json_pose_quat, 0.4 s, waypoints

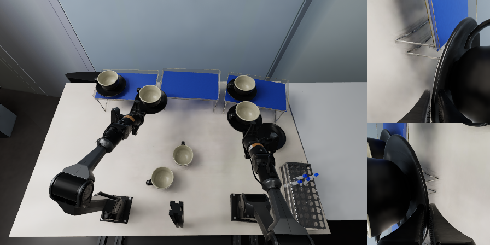R 279 -289 202, 83 -4 -56, -56 2 -83, 5. L 386 174 199, 79 -30 -54, 50 -19 84, 6. Camera -129 -18 986, 50 0 -86, 0 -100 0
{"right": {"position": [0.279, -0.289, 0.202], "rotation": [0.325, -0.610, 0.638, -0.341], "gripper": 0.005}, "left": {"position": [0.386, 0.174, 0.199], "rotation": [0.396, 0.720, 0.499, 0.273], "gripper": 0.006}}

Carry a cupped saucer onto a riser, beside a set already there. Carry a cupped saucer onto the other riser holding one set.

{"right": {"position": [0.359, -0.372, 0.241], "rotation": [0.283, -0.537, 0.703, -0.370], "gripper": 0.000}, "left": {"position": [0.501, 0.225, 0.206], "rotation": [0.372, 0.673, 0.567, 0.294], "gripper": 0.000}}
